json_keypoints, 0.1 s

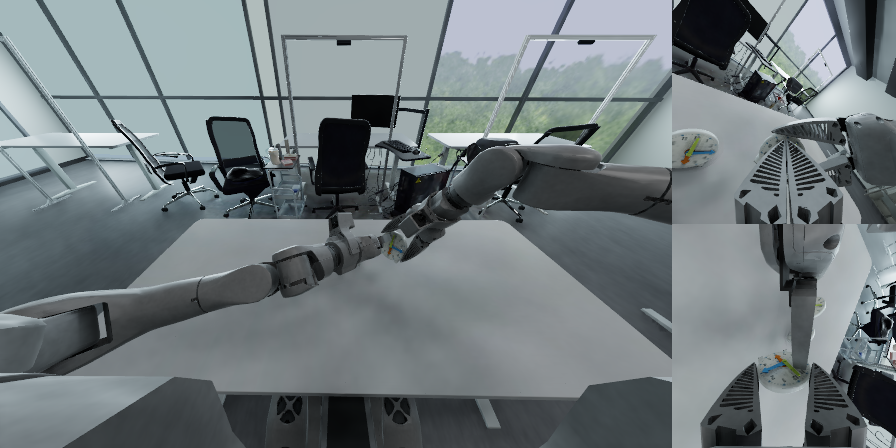R 337 -158 165, 37 30 -88, 75 47 47, 95. L 340 -132 189, 64 -70 -32, -37 -64 68, 0. Base. Camera -115 25 576, 81 0 -59, 0 -100 0
{"right": {"points": [292.4, -193.2, 270.9, 294.2, -184.5, 138.1, 380.1, -130.5, 192.8]}, "left": {"points": [263.3, -47.4, 227.3, 336.0, -138.2, 196.2, 343.3, -125.5, 182.6]}, "base": [0.0, 0.0, 0.000]}

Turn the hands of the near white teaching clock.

{"right": {"points": [292.4, -193.2, 270.9, 304.1, -178.2, 144.4, 370.1, -136.8, 186.4]}, "left": {"points": [263.1, -48.1, 228.9, 335.8, -138.9, 197.8, 343.1, -126.2, 184.2]}, "base": [-0.1, 0.0, 0.000]}
